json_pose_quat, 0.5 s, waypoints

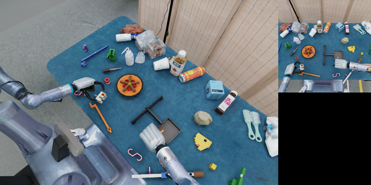R 322 -152 81, 1 0 -100, 3 100 0, 13, tips -6 97 110, -21 114 140, -24 79 88, -41 80 79, -57 83 66. L 290 232 46, 19 -68 -70, 96 27 0, 74, tips 3 86 135, 19 147 151, 19 78 80, 37 82 73, 54 83 64. Camera 181 -221 850, 32 34 -89, 73 -68 0
{"right": {"position": [0.322, -0.152, 0.081], "rotation": [0.004, 0.014, 1.000, -0.002], "gripper": 0.013, "thumb": [-0.006, 0.097, 0.110], "index": [-0.021, 0.114, 0.140], "middle": [-0.024, 0.079, 0.088], "ring": [-0.041, 0.080, 0.079], "little": [-0.057, 0.083, 0.066]}, "left": {"position": [0.290, 0.232, 0.046], "rotation": [0.306, 0.558, 0.735, -0.232], "gripper": 0.074, "thumb": [0.003, 0.086, 0.135], "index": [0.019, 0.147, 0.151], "middle": [0.019, 0.078, 0.080], "ring": [0.037, 0.082, 0.073], "little": [0.054, 0.083, 0.064]}}

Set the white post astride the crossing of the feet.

{"right": {"position": [0.322, -0.151, 0.081], "rotation": [0.004, 0.015, 1.000, -0.002], "gripper": 0.000}, "left": {"position": [0.294, 0.225, 0.038], "rotation": [0.304, 0.559, 0.736, -0.230], "gripper": 0.051, "thumb": [0.002, 0.090, 0.131], "index": [0.019, 0.135, 0.151]}}
